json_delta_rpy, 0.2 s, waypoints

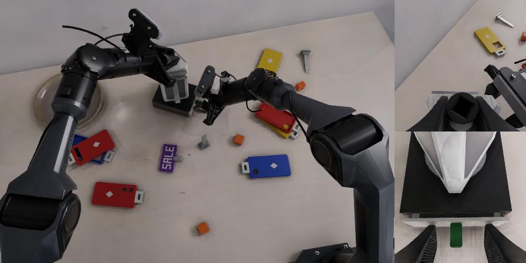R 503 -82 26, 34 56 -76, 85 -52 0, 43. L 539 -14 210, 39 -71 -59, -88 -48 -1, 24. Camera 116 11 764, 37 -8 -92, -21 -98 0

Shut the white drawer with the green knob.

{"right": {"position": {"x": 1.7, "y": 7.8, "z": -2.0}, "rotation": {"roll": -0.5, "pitch": 0.5, "yaw": 0.5}}, "left": {"position": {"x": 0.8, "y": -0.4, "z": 0.0}, "rotation": {"roll": 0.0, "pitch": 0.1, "yaw": 0.0}, "grip": 0.00}}
